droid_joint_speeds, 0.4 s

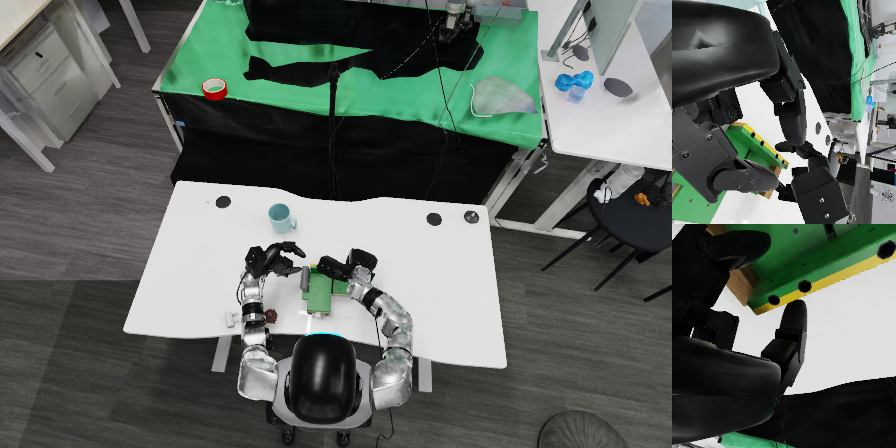R joints -59 -20 67 32 14 53 -15, 385 -46 86, -2 32 -95, 100 -2 -3, 46, tips -11 56 133, -10 112 131, -48 45 63. L joints -32 14 16 36 0 5 -44, 356 95 197, -18 -98 -7, -98 18 -8, 31, tips 5 -69 132, 6 -104 130, -40 -46 63. Camera -133 -16 1255, 51 1 -86, 5 -100 2

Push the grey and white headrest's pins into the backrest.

[-0.08, -0.09, -0.02, -0.22, 0.01, 0.12, 0.02, 0.49, 0.000, 0.000, 0.000, 0.000, 0.000, 0.000, 0.000, 0.000, 0.000, 0.44, 0.19, 0.00, -0.52, 0.13, 0.16, 0.08, 0.58, 0.000, 0.004, 0.001, -0.001, -0.003, 0.001, 0.000, 0.000, 0.000]
